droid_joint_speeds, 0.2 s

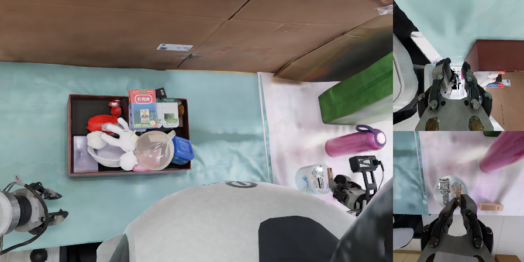R joints -40 18 -30 -101 -8 -4 -17, 125 -554 107, 50 1 -86, 0 -100 -1, 10. L joints 54 -16 8 -118 -107 10 6, 119 175 97, 3 -60 -80, 100 6 -1, 23. Camera 127 209 972, 15 -38 -91, -7 -92 37

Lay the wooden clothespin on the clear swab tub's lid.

[0.00, -0.03, -0.02, 0.02, 0.01, 0.01, -0.02, 1.00, 0.00, 0.00, 0.00, 0.00, 0.00, 0.00, 0.00, 0.80]
